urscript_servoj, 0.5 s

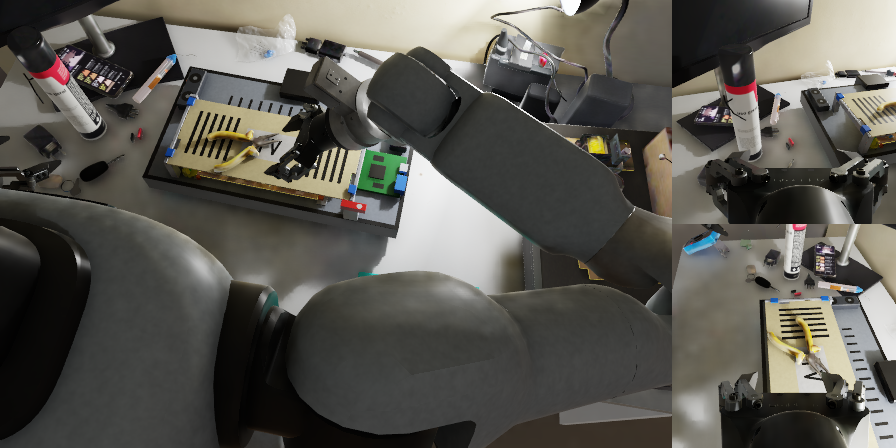R joints -14 29 -40 121 39 -41 -34, 363 -43 182, 14 63 -76, 99 -16 5, 77. L joints 128 -71 -74 -136 -29 30 32, 304 330 182, 79 -25 -56, -28 -96 2, 102. Camera -36 -206 865, 39 7 -92, 17 -99 0
servoj([-0.2484, 0.5069, -0.7004, 2.1129, 0.6813, -0.7116, -0.5989]) # right
rq_move(62) # right
servoj([2.2398, -1.2470, -1.2903, -2.3743, -0.5056, 0.5269, 0.5580]) # left
rq_move(0) # left

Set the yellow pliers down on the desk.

servoj([0.4453, 1.0756, -1.3218, 1.6521, 0.6187, -0.5720, -0.9992]) # right
rq_move(75) # right
